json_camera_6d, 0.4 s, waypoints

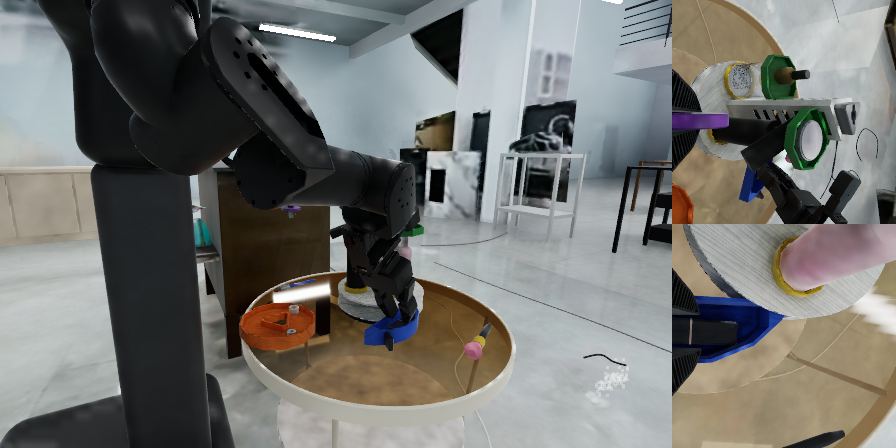R 128 180 686, 31 78 55, 76 14 -63, 24. L -124 -92 890, 77 60 -23, -41 19 -89, 10. Camera 377, 1 -98 -21
{"right": {"position": [0.128, 0.180, 0.686], "rotation": [0.568, -0.615, 0.547, 0.762, 0.143, -0.632], "gripper": 0.024}, "left": {"position": [-0.124, -0.092, 0.890], "rotation": [0.493, -0.776, -0.392, -0.411, 0.189, -0.892], "gripper": 0.010}}

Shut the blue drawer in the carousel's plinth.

{"right": {"position": [0.116, 0.149, 0.652], "rotation": [0.497, -0.647, 0.578, 0.819, 0.129, -0.559], "gripper": 0.033}, "left": {"position": [-0.124, -0.092, 0.890], "rotation": [0.494, -0.776, -0.392, -0.411, 0.189, -0.892], "gripper": 0.000}}
